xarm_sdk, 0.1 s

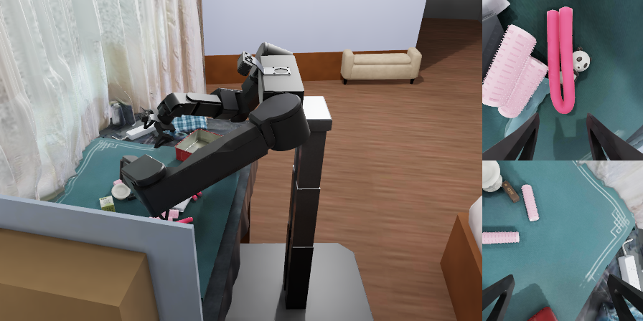R 559 -235 151, 59 -1 -81, 48 -80 36, 99. L 481 139 78, -18 20 -96, -63 73 27, 50. Base. Camera 233 1224 1035, -1 -83 -56, -100 1 0
right.set_servo_cartesian([558.6, -235.1, 150.6, 156.1, -27.8, 43.0])
right.set_gripper_position(841)
left.set_servo_cartesian([480.9, 139.4, 77.8, 164.5, -0.3, -139.1])
left.set_gripper_position(429)
base.move(0.0, 0.0, 0.0)

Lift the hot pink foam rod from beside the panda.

right.set_servo_cartesian([558.5, -235.3, 150.5, 156.1, -27.7, 42.9])
left.set_servo_cartesian([491.2, 141.3, 77.0, 165.8, 1.5, -139.6])
left.set_gripper_position(430)
